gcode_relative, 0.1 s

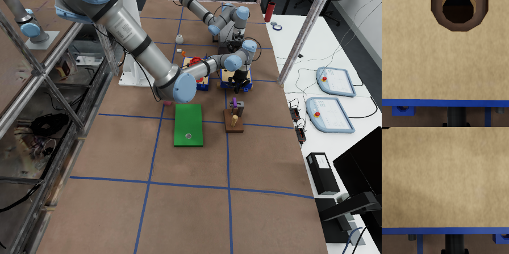R 661 -184 72, -1 0 -100, 100 -1 -1, 22. L 665 175 72, 0 0 -100, -100 1 0, 22. Camera 421 -1147 986, -3 58 -82, 100 6 1

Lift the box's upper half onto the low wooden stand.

T1 G91 G1 X-0.5 Y0.0 Z-1.2 A0.0 B0.0 C0.0 S0.0
T2 G91 G1 X-0.1 Y0.0 Z-1.0 A0.0 B0.0 C0.0 S0.1
